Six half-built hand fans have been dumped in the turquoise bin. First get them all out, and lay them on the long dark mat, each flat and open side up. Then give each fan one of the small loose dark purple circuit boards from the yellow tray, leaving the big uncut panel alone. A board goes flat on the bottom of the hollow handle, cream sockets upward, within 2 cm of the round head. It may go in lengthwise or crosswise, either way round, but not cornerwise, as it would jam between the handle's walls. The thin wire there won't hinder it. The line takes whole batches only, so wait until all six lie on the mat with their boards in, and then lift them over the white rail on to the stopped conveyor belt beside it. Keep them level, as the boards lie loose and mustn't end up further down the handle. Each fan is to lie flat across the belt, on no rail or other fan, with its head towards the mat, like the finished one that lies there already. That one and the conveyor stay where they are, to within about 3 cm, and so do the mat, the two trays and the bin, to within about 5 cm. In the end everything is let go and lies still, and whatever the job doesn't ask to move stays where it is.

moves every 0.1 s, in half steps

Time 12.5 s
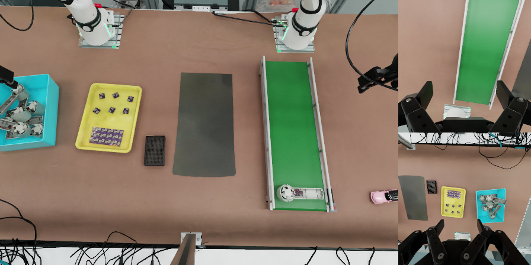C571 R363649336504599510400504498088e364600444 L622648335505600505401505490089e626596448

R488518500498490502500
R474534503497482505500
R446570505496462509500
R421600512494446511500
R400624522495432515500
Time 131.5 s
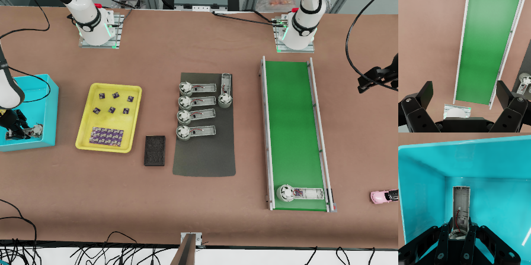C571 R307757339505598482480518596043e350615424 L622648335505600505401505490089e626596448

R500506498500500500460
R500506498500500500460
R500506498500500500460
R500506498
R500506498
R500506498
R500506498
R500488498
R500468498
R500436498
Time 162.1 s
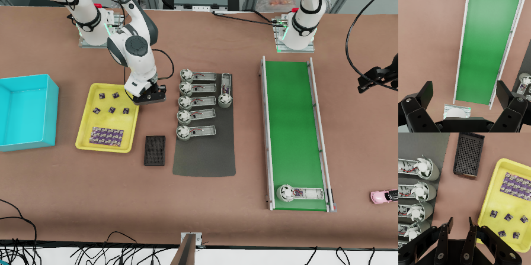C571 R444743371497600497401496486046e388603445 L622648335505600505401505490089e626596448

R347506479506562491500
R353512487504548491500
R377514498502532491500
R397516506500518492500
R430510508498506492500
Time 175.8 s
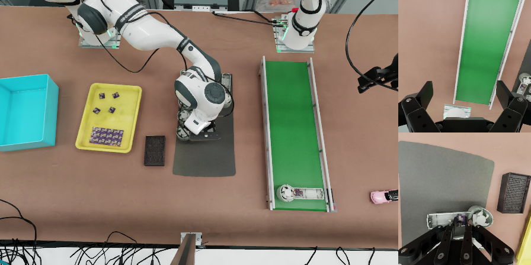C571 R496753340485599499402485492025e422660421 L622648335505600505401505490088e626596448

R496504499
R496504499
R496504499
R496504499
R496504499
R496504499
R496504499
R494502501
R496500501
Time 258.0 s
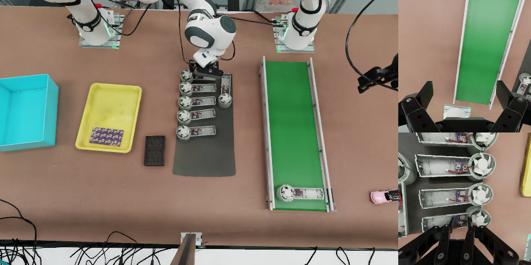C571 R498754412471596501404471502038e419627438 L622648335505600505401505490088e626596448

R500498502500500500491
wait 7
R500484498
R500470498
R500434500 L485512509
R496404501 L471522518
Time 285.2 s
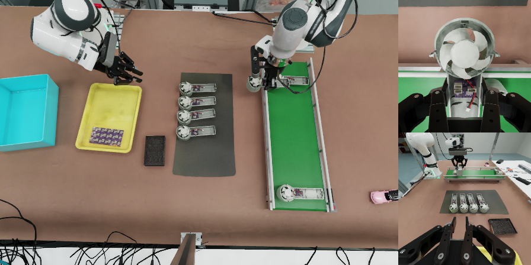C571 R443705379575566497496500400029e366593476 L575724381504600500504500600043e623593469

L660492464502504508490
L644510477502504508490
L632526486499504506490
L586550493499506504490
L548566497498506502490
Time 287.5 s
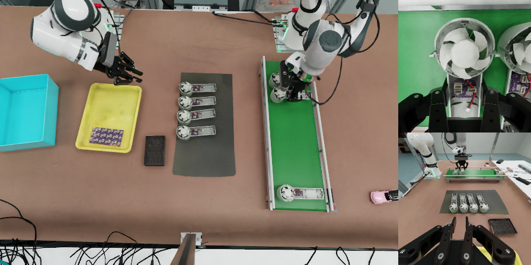C571 R443705379575566497496500400029e366593476 L601740377500600500506500600043e625594460

hold
hold
hold
L502504502
L502510502
L500516500
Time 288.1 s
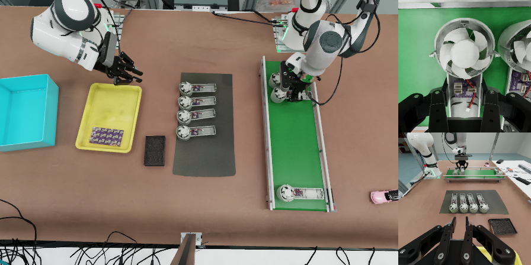C571 R443705379575566497496500400029e366593476 L602741377500600500506500600043e625594460

L498520500
L498516498500500500529
L495512495498500500529
L495506495496500501529
L495502495496500501521
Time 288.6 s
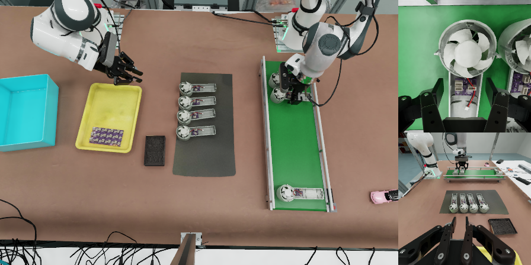C571 R443705379575566497496500400029e366593476 L602743378501600502506498600063e624594458

L495502497496500501509
L495502497
L495482497
L495462497
L496418499
L497378505
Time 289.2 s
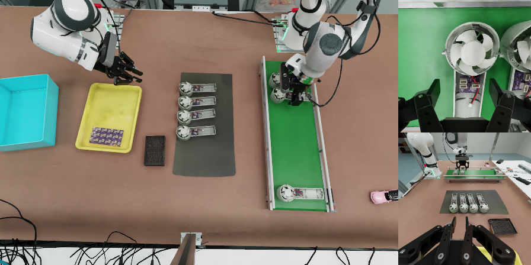C571 R443705379575566497496500400029e366593476 L602739376501600502505498600072e625594460

L456368515
L416378527496498503500
L369426540496496503500
L334472547496492503500
L316508549501492504500
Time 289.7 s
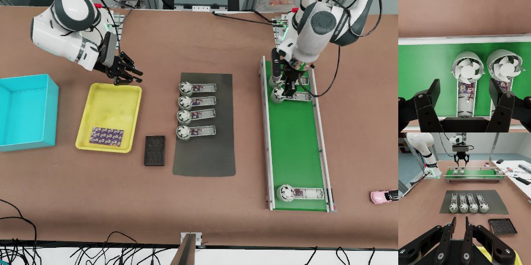C571 R443705379575566497496500400029e366593476 L589723377502600499507501600072e627593472

L314526547503490504500
L312534537503490505486
L312538529503488505486
L310540528503488505487
L310540528503490505500
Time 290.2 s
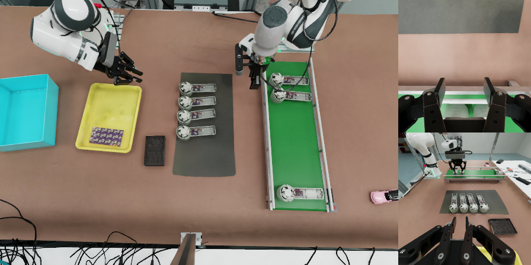C571 R443705379575566497496500400029e366593476 L557726386502600499504501600058e618594464

L309538526503490504500
L311536523501492504500
L313538523500492502500
L315540523500492500500
L323546525500492500500
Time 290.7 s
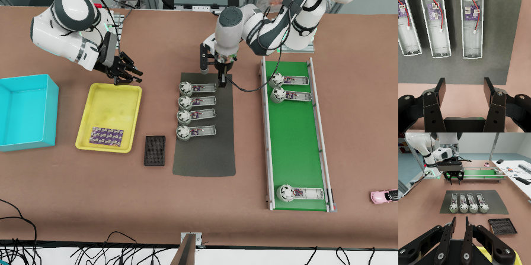C571 R443705379575566497496500400029e366593476 L521732391500600500501500600058e604600449

L332552525502494500500
L363562521
L393570515
L430566508
L456556505
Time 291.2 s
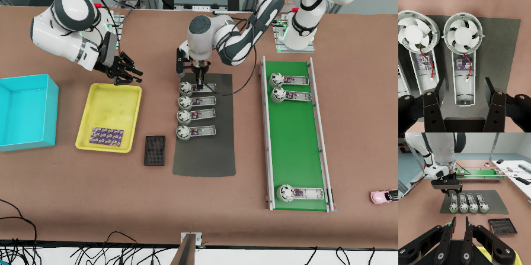C571 R443705379575566497496500400029e366593476 L500742395500600502500498600058e591610438

L474534501
L482516502496496499500
L486504501494496499500
L488498502494496501500
L489498506496496501500
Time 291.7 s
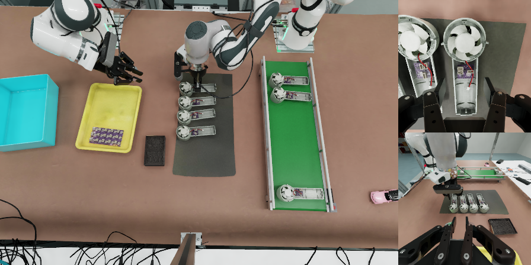C571 R443705379575566497496500400029e366593476 L499746394500600503500497600058e588613436

L491500506496496501500
L491500506
L491500506
L491500506
L491500506
L491500506
L493500504
hold
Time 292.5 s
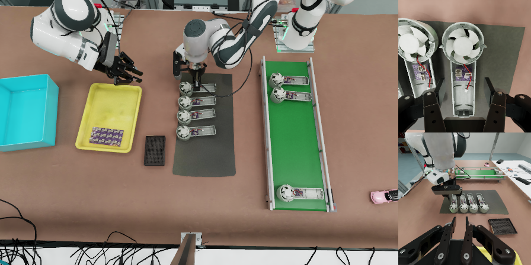C571 R443705379575566497496500400029e366593476 L497746395500600501498499600058e587613436

hold
hold
hold
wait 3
L500520502
L500540502
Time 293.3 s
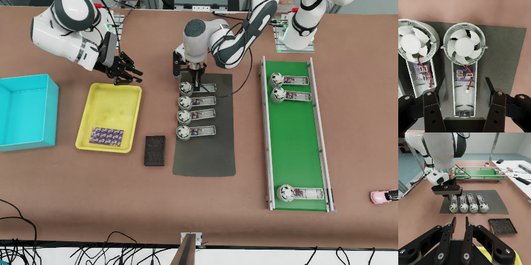C571 R443705379575566497496500400029e366593476 L497746395500600500498500600058e587614436

L500560502
L501574504
L501568504
L501554504
L498532502
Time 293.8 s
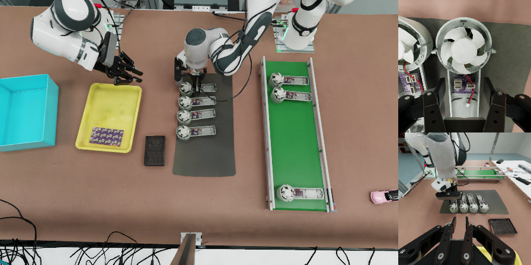C571 R443705379575566497496500400029e366593476 L498756395500600501498499600058e584618433

L498514500
L496504501498500500460
L496500499498500500460
L496500501500500498460
L498502500500500498460
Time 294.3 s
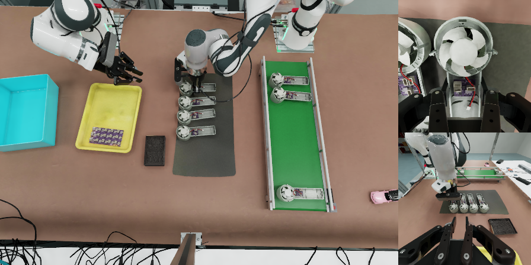C571 R443705379575566497496500400029e366593476 L498757395500600501499499600043e584619433

L498502500500500498460
L500502500500500498460
L500502500
hold
L500484500
L500468500
L500432500
L502396502
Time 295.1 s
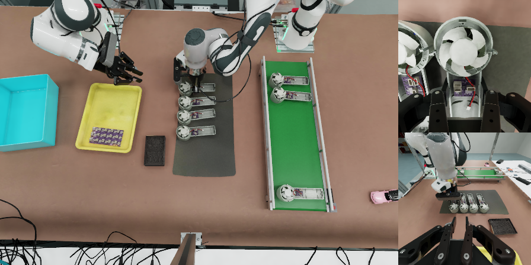C571 R443705379575566497496500400029e366593476 L496755394500600500499500600043e585617434

L524360499
L546334497
L591338486
L628352477506502501490
L665400467508504500490
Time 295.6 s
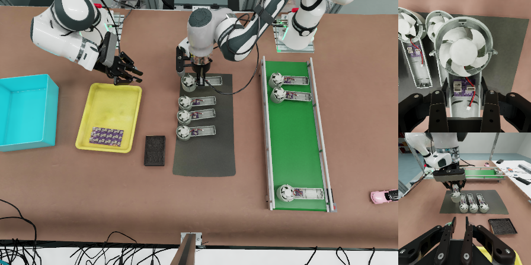C571 R443705379575566497496500400029e366593476 L505729386501600497498503600043e595607441

L686440463508504500490
L692472462508506500490
L690488460509506502490
L683492455507506505490
L678492452505506507490
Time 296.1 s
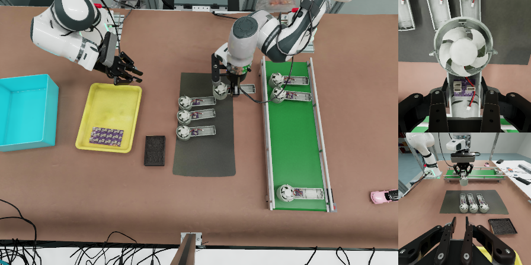C571 R443705379575566497496500400029e366593476 L539724373503600499501501600043e609599448

L674488451504506507490
L670486452504506507490
L668486452502506508490
L666486453502506508490
L668490464502506508490
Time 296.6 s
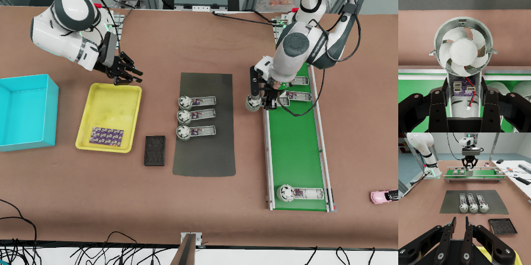C571 R443705379575566497496500400029e366593476 L573724359504600500504500600043e617596451

L669494477502504508490
L654512494502504508490
L636526508502502508490
L587550517502502508490
L543568520502502508490
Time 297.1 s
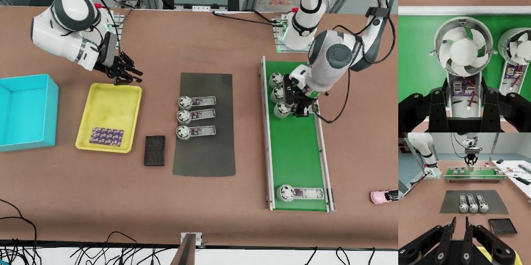C571 R443705379575566497496500400029e366593476 L601728355504600500504500600043e622596451

L510570518500502508490
L494570513502502508490
L492560510502502508490
L493548505503502505490
L495530505501502506490
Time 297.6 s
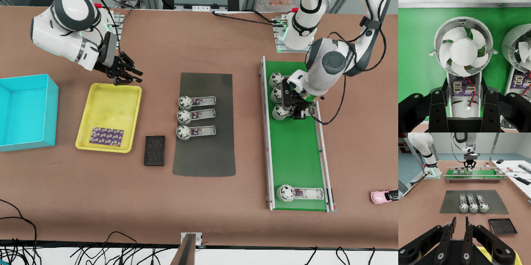C571 R443705379575566497496500400029e366593476 L601739356503600500505500600043e622597446

L495516505501502506490
L497506505
L497502505
L497502505
L497502505
L497502505
L497502505
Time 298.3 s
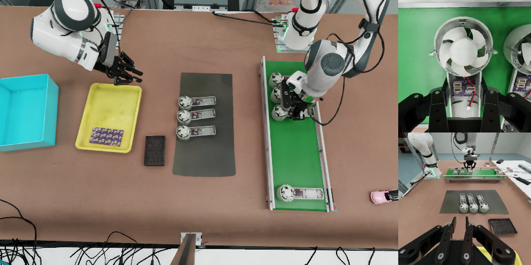C571 R443705379575566497496500400029e366593476 L601740356503600500505500600043e621598445

L497502505
L499502504
L499502504
L499502504
L499500504
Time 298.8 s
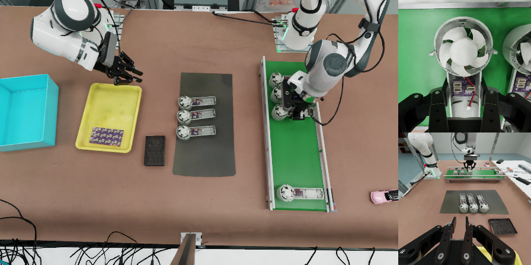C571 R443705379575566497496500400029e366593476 L601740356500600500506500600043e622598445

L496500503
hold
hold
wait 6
L502504502
L500510500
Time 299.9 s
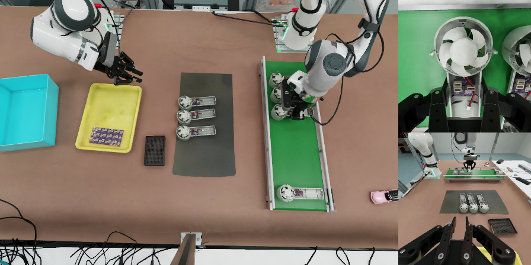C571 R443705379575566497496500400029e366593476 L601741357500600500506500600043e622598445

L500516500
L500518500
L500516498502500500529
L500512498502500500529
L499508496500500500529
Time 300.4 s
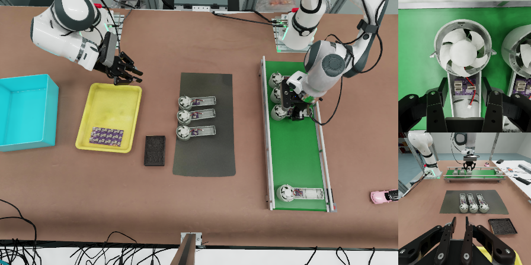C571 R443705379575566497496500400029e366593476 L601742357500600500506500600057e622598444

L499506494500500500521
L499506496500500500510
L500506498
L500486498
L500466498
L498420498
L498378500
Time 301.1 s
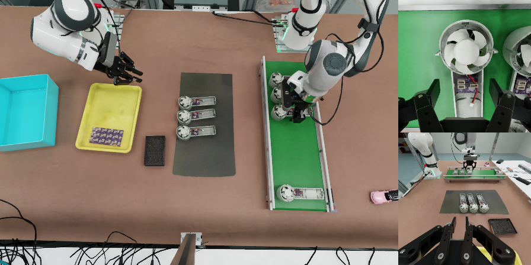C571 R443705379575566497496500400029e366593476 L601741356500600500505500600072e622598445

L459368510502498498500
L419376522
L374426535502494498500
L343472541504492499500
L331506542504490499500
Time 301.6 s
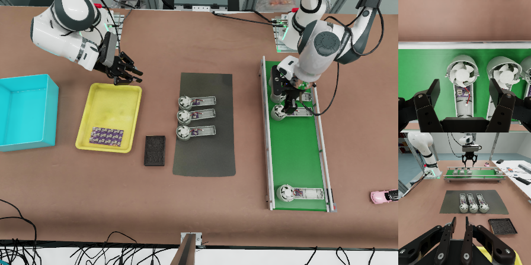C571 R443705379575566497496500400029e366593476 L586723359499600498505502600072e621595457

L328524538506490499500
L329530530505488497486
L327532520504488497486
L327534514504488497487
L329536512501490496500
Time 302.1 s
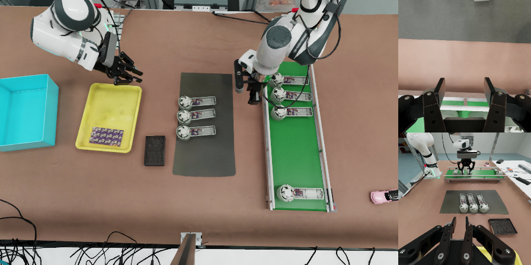C571 R443705379575566497496500400029e366593476 L553726369497600500499500600058e614597452

L331536509501492494500
L330536507500492492500
L330538507500492492500
L330538507500492490500
L338546506498492490500
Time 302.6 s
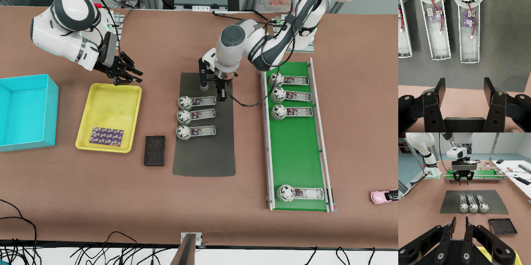C571 R443705379575566497496500400029e366593476 L518731376496600502495498600058e602605439

L346552504498494490500
L377566498498496490500
L407574492496496491500
L444572483496496491500
L469562478494496491500
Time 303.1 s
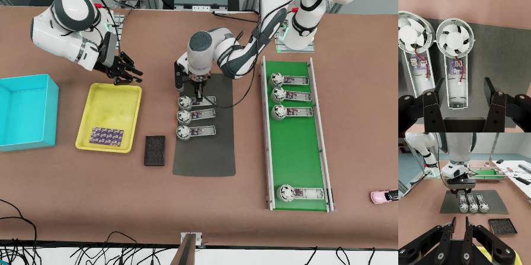C571 R443705379575566497496500400029e366593476 L498741380497600504494496600058e590615431

L487540474494498491500
L495522473492498491500
L499510474490498492500
L502506477490498492500
L502506479490498492500
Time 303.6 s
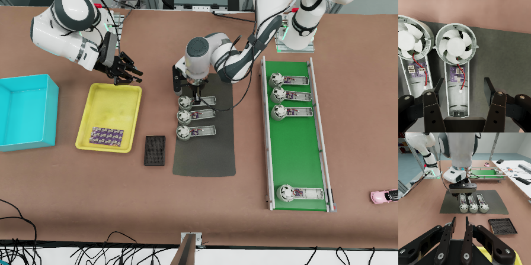C571 R443705379575566497496500400029e366593476 L496745379497600505493495600058e588618429

L504506481490498492500
L504506481490498492500
L504506481490498492500
L504506481490498492500
L504506481490500492500
L501506484493500493500
L500506490495500495500
L500506492
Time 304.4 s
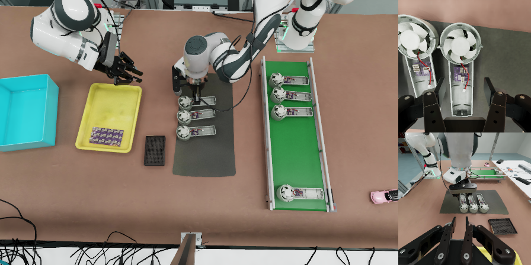C571 R443705379575566497496500400029e366593476 L497745378498600501493498600058e587618429

L502506491
L502506491
L502506491
L501506494
L500504498
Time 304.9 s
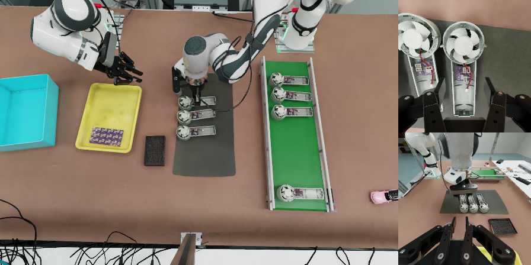C571 R443705379575566497496500400029e366593476 L497745377499600500493500600058e586619429

hold
hold
hold
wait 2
L502520500
L502540500
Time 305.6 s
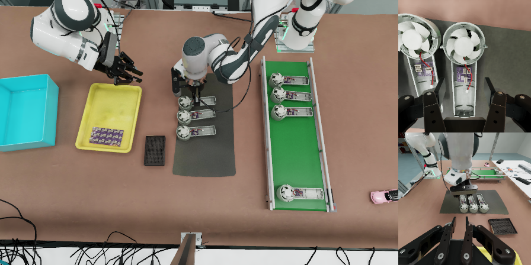C571 R443705379575566497496500400029e366593476 L497746377501600500493500600058e586620429

L500560502
L496572501
L492562500
L489548498
L489526496
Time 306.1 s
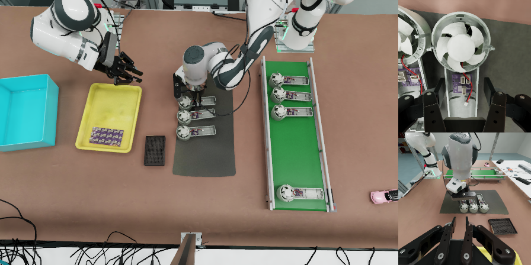C571 R443705379575566497496500400029e366593476 L498757377502600501493499600058e583624426

L489510496
L491500496499500504460
L491496496499500504460
L495498497498500502460
L496500499498500502460
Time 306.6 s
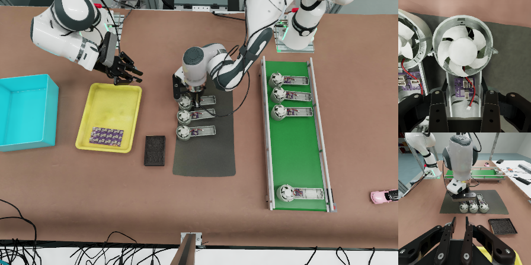C571 R443705379575566497496500400029e366593476 L497758377502600501493499600043e582625426

L498500500498500502460
L496500501500500502460
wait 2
L498482498
L498466498
L498430500
L503396504
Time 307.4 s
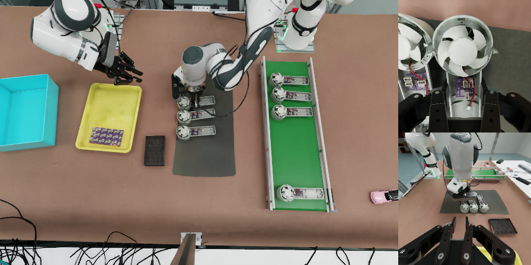C571 R443705379575566497496500400029e366593476 L496755375501600500493500600043e583624426

L527358501
L549334498
L591336486
L626352479507504503490
L661400468507506503490
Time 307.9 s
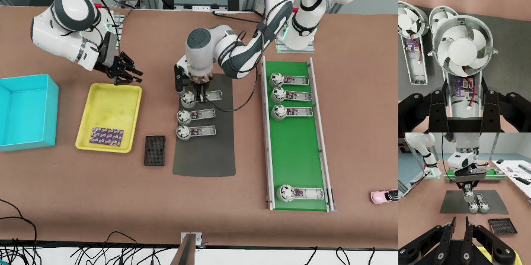C571 R443705379575566497496500400029e366593476 L505729367502600497492503600043e593613432

L682442464509508502490
L688474463509510502490
L686490461509510504490
L679494456507512507490
L674492453505512507490
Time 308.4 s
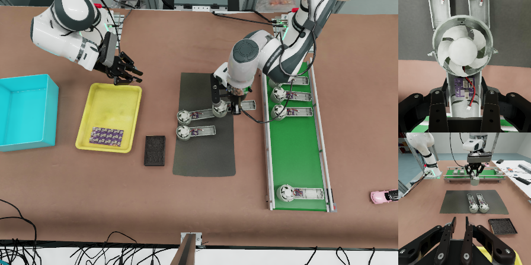C571 R443705379575566497496500400029e366593476 L538724353504600499497501600043e606605435

L672490452504512507490
L668486452502510508490
L666486453502510508490
L664486453502510508490
L666490465502510510490
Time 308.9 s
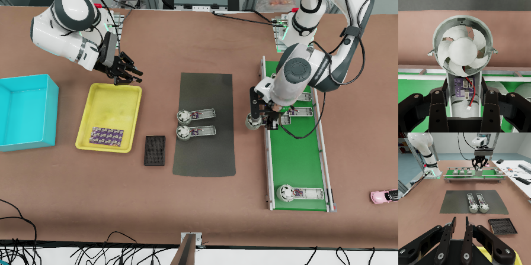C571 R443705379575566497496500400029e366593476 L571724339504600500503500600043e615603435

L668494475502508510490
L656512495502506510490
L640526509502504508490
L590550521500502508490
L544568526500502508490
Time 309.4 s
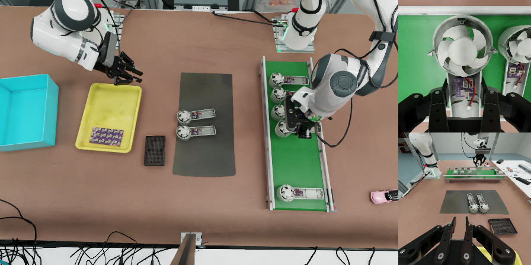C571 R443705379575566497496500400029e366593476 L600729333504600500504499600043e622602434

L507570527500502510490
L492568522502504508490
L493556514502504508490
L494544509502504508490
L496528509499502506490
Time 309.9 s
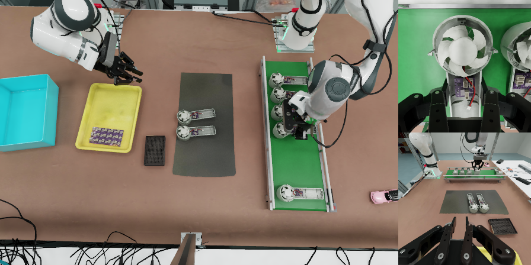C571 R443705379575566497496500400029e366593476 L600739335503600501504499600043e622604430

L498514509499502506490
L498504509
L498500509
L498500509
L500500510
L500500510
L498500511
L498500511
L500500510
L500500510
L498500511
L498500511
L498500511
L500500510
L500500510
L500500510
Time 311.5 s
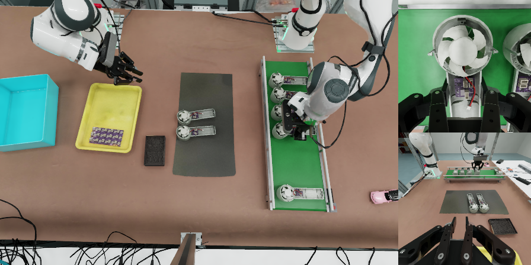C571 R443705379575566497496500400029e366593476 L600740335502600501505499600043e622605429

L500500510
L500500510
L500500510
L500500510
L500500510
L502498508
L501494506
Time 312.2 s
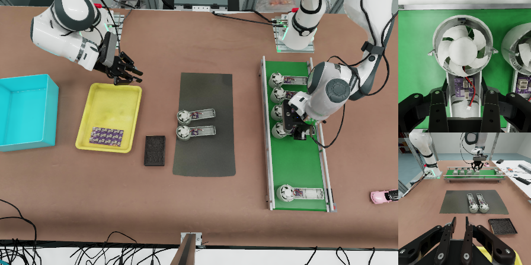C571 R443705379575566497496500400029e366593476 L600742336500600501505499600043e622605429

L499492504
L499492504
L499492504
L499496504
L499502504
L499508504
L498512502
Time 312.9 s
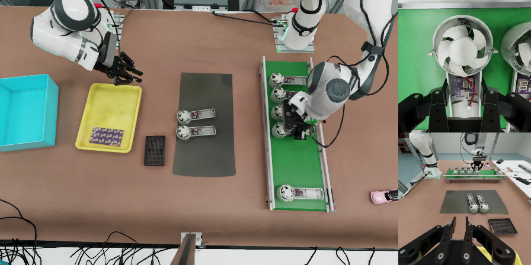C571 R443705379575566497496500400029e366593476 L600742336500600501505499600043e622605429

L498508502500500500529
L498506500500500500529
L498504498500500500529
L497502496500500500521
L498502498500500500510
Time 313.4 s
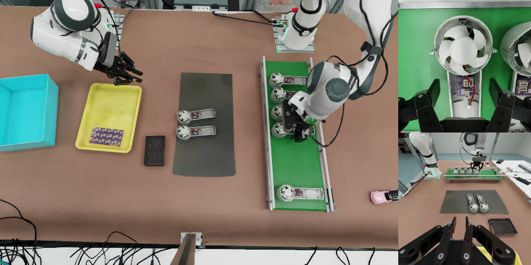C571 R443705379575566497496500400029e366593476 L600743336500600500505500600072e622605430

hold
L498482498
L498462498
L498418498
L496376501
L456370515504498499500
